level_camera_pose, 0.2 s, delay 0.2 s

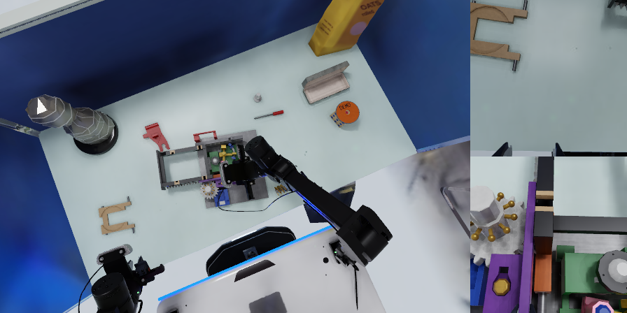R -23 907 73, -71 69 -14, -18 2 98, 6. L -265 774 -165, -16 89 44, 93 0 36, 28. Camera 968, 0 99 15, 100 0 0
R494727268429569486482502598006 L434693209484589544593500536028

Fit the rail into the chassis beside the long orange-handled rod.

R497727269430570486483502599000
